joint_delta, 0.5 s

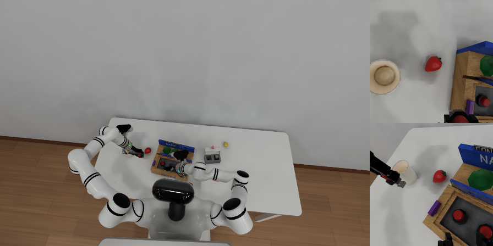R joints 43 105 41 101 35 -56 -117, 311 81 138, 30 56 -78, 40 -81 -43, 41. L joints -54 -57 146 69 63 63 -189, 369 265 179, 4 -31 -95, -6 -95 30, 32. Camera -112 -28 1396, 51 1 -86, 4 -100 1

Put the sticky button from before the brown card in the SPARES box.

R729592519307560394468501 L435489570527628469451490
